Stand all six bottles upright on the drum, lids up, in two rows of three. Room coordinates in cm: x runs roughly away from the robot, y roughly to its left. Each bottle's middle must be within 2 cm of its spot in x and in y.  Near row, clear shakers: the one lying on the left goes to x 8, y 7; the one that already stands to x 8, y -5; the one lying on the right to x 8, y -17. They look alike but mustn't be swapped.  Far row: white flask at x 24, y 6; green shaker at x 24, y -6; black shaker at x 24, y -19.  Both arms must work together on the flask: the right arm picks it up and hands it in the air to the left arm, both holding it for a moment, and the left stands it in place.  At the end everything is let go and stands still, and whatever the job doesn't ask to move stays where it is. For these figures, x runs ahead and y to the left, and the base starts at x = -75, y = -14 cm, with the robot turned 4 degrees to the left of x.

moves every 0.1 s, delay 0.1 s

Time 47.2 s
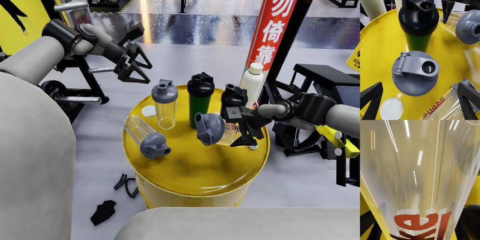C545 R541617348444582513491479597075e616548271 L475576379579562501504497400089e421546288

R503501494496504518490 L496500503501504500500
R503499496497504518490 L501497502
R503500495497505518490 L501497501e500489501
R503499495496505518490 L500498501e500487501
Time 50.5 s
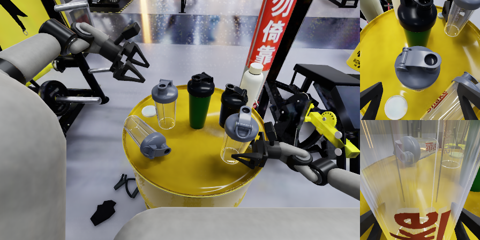C545 R543621341402509518518499598075e613570261 L473576380579562498499499400089e423539290

R500500500500500500516 L512509500
R507499498499500500515 L520515499
R514499496 L527517498500502500500
R526499495 L528520497
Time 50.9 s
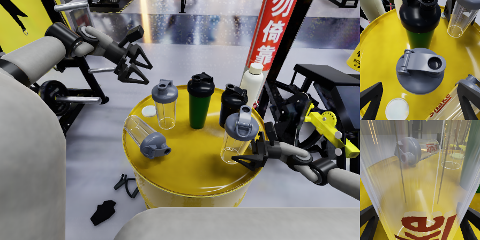C545 R544621341402509517517499599089e613570261 L477579381579562500499501400089e424541291

R534499495 L525520497
R536500494 L519515498
R533499493 L516511498
R521500495 L510506498
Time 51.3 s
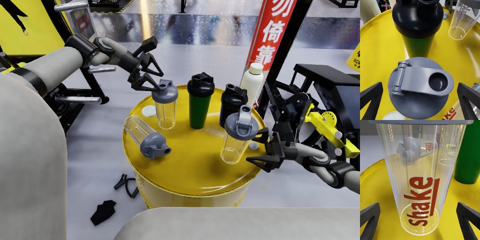C545 R556620339402509517517499599089e616566259 L485586381579562499498500400089e426544292

R515501497 L507504498
R514499497 L506504499
R512500498 L505504498500500500460
R506500499 L504504498500500500460
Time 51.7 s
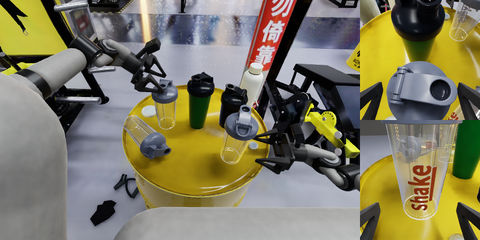C545 R561619337402509517517499599089e617564259 L487586381579562499498501400082e426545293

R502500500 L503503498499500500460
L501503498499500501460
L501504497499500501460
L501504498499500500460
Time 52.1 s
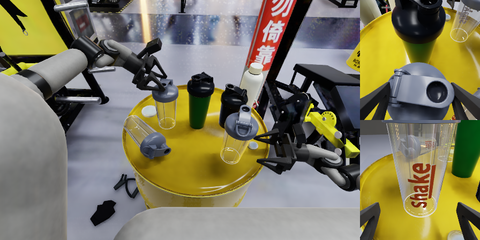C545 R562619337402509517517499598089e617564258 L488586381579562500498502400071e426545293

L500498498
L500493498
L500488498
L500485499
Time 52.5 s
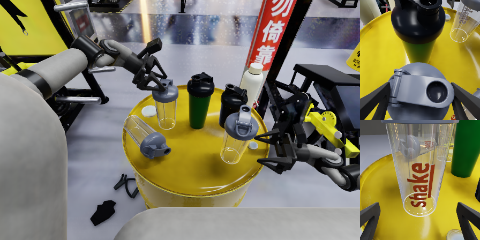C545 R562619338402509518518500598089e617564258 L488586380579562500499501400071e426544293

L501485500
L501486500500501500460
L501488499500501500460
L501489499500501500473
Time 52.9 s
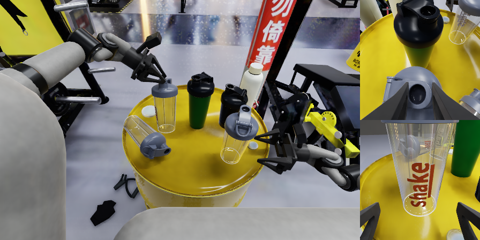C545 R562619338402509518518500598089e617564258 L487582380578562499499501400020e426543292

L501488500500501500489
L501489500500501500489
L501489501501500500489
L501491501
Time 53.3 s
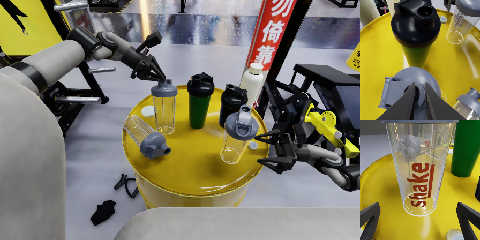C545 R562619338402509518518500598089e617564258 L487582380578563498498499400012e426542292

L502491501
L502491501
L502491501
L502494501
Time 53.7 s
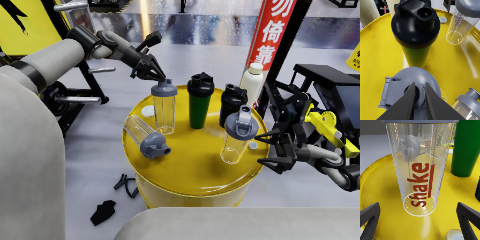C545 R562619338402509518518500598089e617564258 L487581380578563498498499400012e426542292

L501496501
L500497501
L501498501
L500498501
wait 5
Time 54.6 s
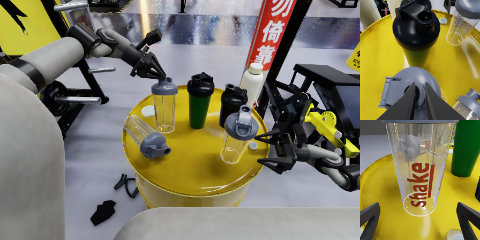C545 R562619338402509518518500598089e617564258 L487580380578562498498500400012e426541293

L502503502
L505507503
L507508503
L504510501501500500490
L501508495503500500490
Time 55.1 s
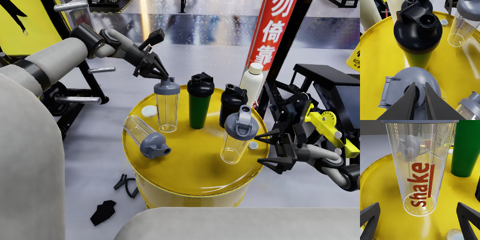C545 R562619338402509518518500598089e617564258 L490580381578562499498501400012e426542293

L500506489505500500490
L499504480509500500490
L499504474511500500490
L497506471512501500490
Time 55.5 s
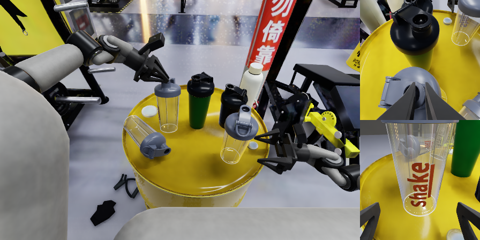C545 R562619338402509518518500598089e617564258 L490581377579561506499512401012e422542288

L495508474511500501490
L496509478509500501490
L498508481507500500490
L498507485506500500490
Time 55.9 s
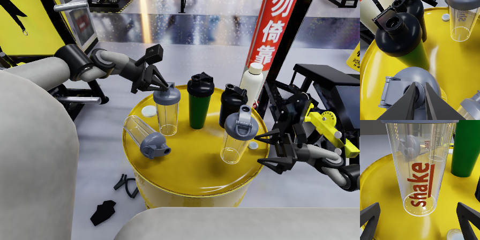C545 R562619338402509518518500598089e617564258 L490582367579560516499527404012e415538278

L498507487505500500490
L499505490504500500490
L500505490503501500490
L501504493
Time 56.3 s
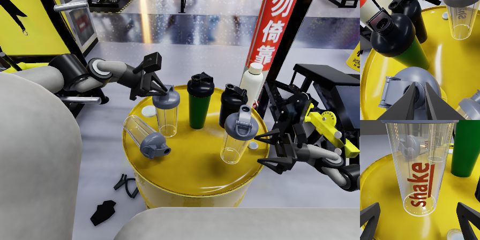C545 R562619338402509518518500598089e617564258 L489583364579558520499534406012e412536274

L501504493502500500490
L501505492503500500490
L500505490503501500490
L500505493
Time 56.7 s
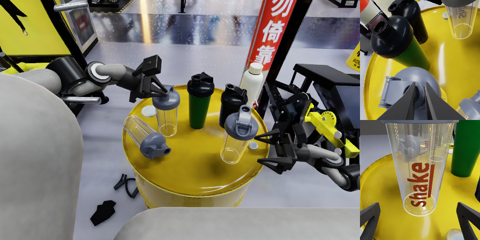C545 R562619338402509518518500598089e617564258 L489583362579557523499538408012e412535272

L500503496
L501503498
L501502498
L501502498
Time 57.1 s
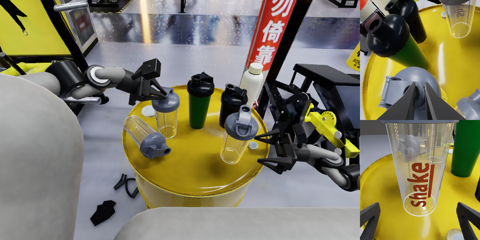C545 R562619338402509518518500598089e617564258 L489584361579558523499538408012e411535271

L501502498
L501502498
L501501499
hold
hold
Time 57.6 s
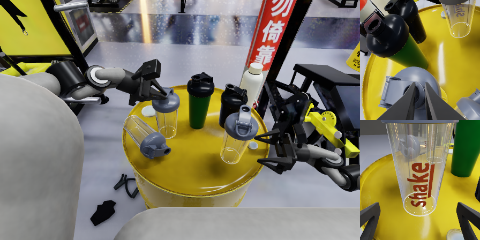C545 R562619338402509518518500598089e617564258 L489584361579557523499539408012e411535271

hold
L502495498
L503490498
L507490494500503501490
L511490491500504501490
L518493484500507501490
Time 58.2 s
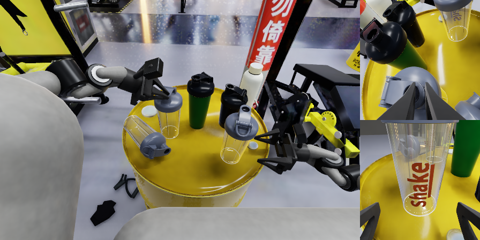C545 R562619338402509518518500598089e617564258 L492582358579557521496539408012e411534271

L522496480500509501490
L524499476500510500490
L526498475500511500490
L518498482500508500490
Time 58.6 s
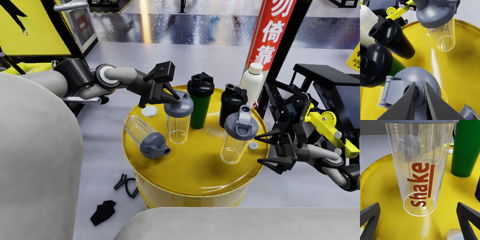C545 R562619338402509518518500598089e617564258 L500581350581558511485539409012e412534271

L517498481500508500490
L517499477500509501490
L516497481500508500490
L512498484500506500490
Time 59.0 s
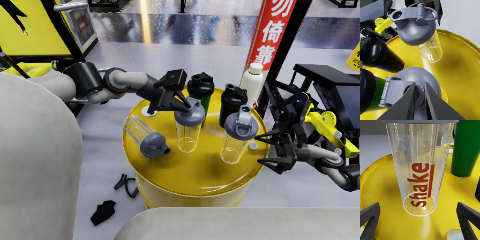C545 R562619338402509518518500598089e617564258 L507582342582558502475538411012e412535272

L510500485501506500490
L511500483501506500490
L505501491500503500490
L504502493499503500490
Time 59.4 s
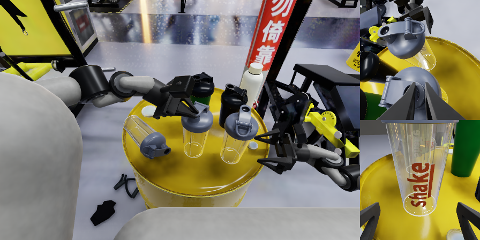C545 R562619338402509518518500598089e617564258 L511581336582557497469540414012e412535272

L504504493
L505504492500503500490
L505503493
L504503495
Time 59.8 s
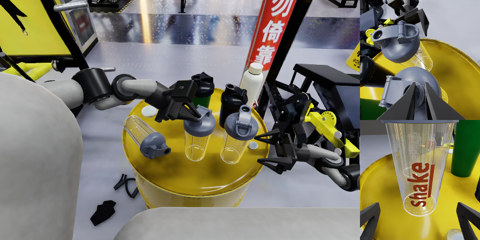C545 R562619338402509518518500598089e617564258 L513583334581558494466540415012e412536272

L503505495499502500490
L502505497e502497503
L502504498e502495503
L499502503
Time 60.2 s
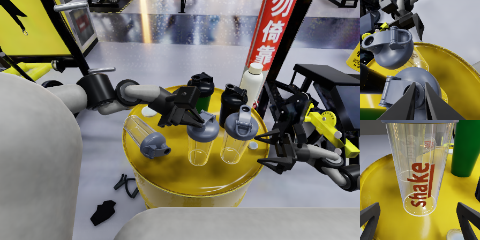C545 R562619338402509518518500598089e617564258 L515584331582557491464539415012e413537273

L497502504
L498502503
L498502503
L498502503
L497502503
L498502502
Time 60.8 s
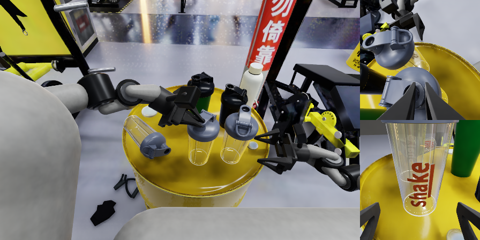C545 R562619338402509518518500598089e617564258 L515584331582557491464540416011e413536273

L498502501
L498501501
L499501500
hold
hold
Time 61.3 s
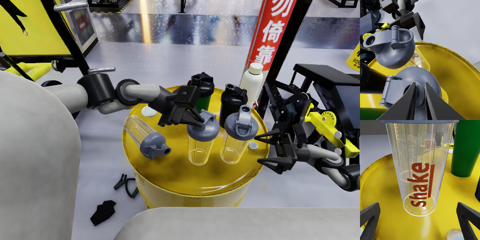C545 R562619338402509518518500598089e617564258 L514584332582557492464540416011e413536273

L500499500
hold
L500499500500500500514
L500499500500500500508
L500499500500500500506
L500497500
L500497500
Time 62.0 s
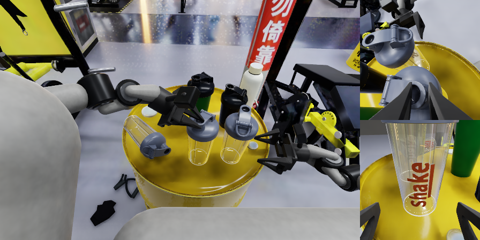C545 R562619338402509518518500598089e617564259 L514585332582557492464540416019e413536273

L501497500
L500500500
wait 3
R503494506500501500500 L495492499
R505489513500503500500 L491484497
R509482522500504499500 L481480499501500503500
R512474530501506498500 L476477502503502506500
R509477524502505498500 L481484503503501505500
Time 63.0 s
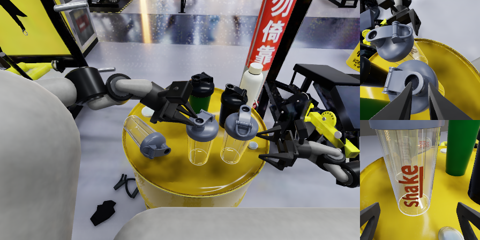C545 R565617342403510521522502598089e617562259 L508581332580560492463538415019e412531270

R508478522501504498500 L483499508503501506540
R508477525500506498500 L479510513504502509540
R510473529501507497500 L476514516504502512540
R511468531502507497500 L477513516505502511538
